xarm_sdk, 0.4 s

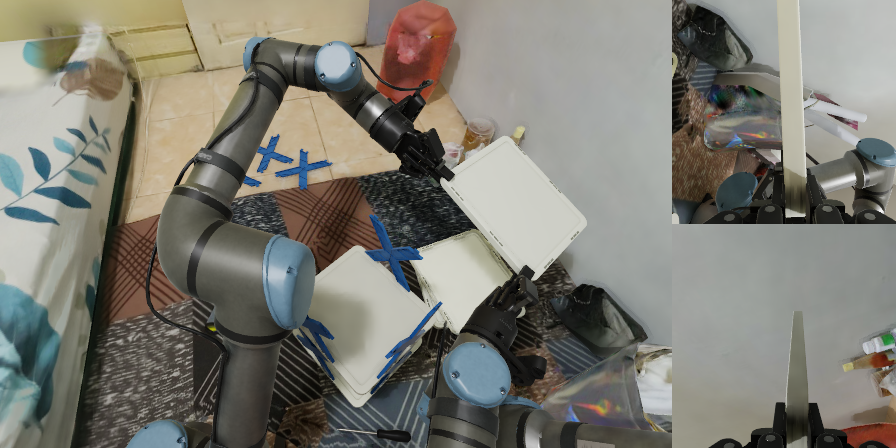R 390 -310 352, 86 -51 0, 15 26 -95, 15. L 549 -149 422, -48 -82 -31, -15 -27 95, 15. Camera 28 -15 943, 57 10 -81, 17 -99 0
right.set_servo_cartesian([390.1, -310.3, 351.6, -90.0, 17.7, -120.5])
right.set_gripper_position(148)
left.set_servo_cartesian([549.2, -149.4, 421.7, 108.0, 0.3, -30.3])
left.set_gripper_position(148)

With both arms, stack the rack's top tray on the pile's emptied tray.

right.set_servo_cartesian([385.9, -308.3, 351.6, -89.9, 18.1, -120.5])
right.set_gripper_position(515)
left.set_servo_cartesian([550.2, -148.7, 420.6, 108.1, 0.4, -30.2])
left.set_gripper_position(0)
